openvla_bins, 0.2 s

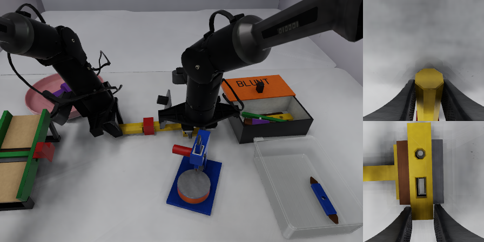R 33 23 560, -3 54 84, 99 -6 8, 22. L -154 16 588, 31 68 67, -11 -67 73, 25. Camera 427, 0 -74 -67

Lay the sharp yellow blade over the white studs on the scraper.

128 128 127 128 128 128 0 128 128 128 128 128 128 0
